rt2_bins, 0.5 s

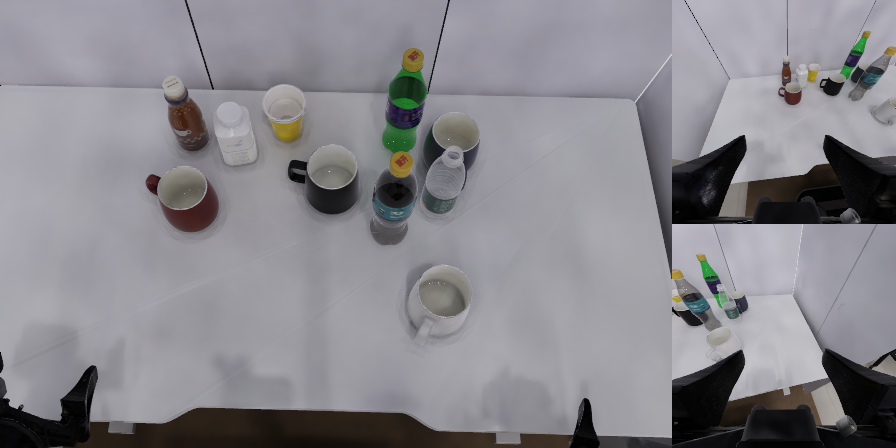R 96 -353 252, 85 -21 -49, -20 -98 7, 100. L 125 296 272, 80 -6 -59, -9 -100 -3, 100. Camera 17 -29 947, 40 1 -92, 4 -100 0

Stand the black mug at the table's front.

0 128 128 128 128 128 128 0 183 90 139 134 185 75 0
